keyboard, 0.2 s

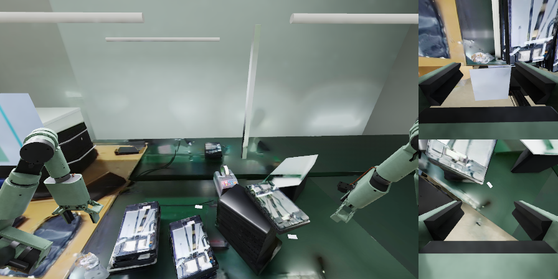R 443 476 408, -4 95 30, 75 -17 64, 75. L -450 532 409, 0 100 0, 100 0 2, 75. Base. Head 0 26. Camera 830, 0 45 89, 100 0 0

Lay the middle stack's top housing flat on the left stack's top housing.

B 10 3 -0.1
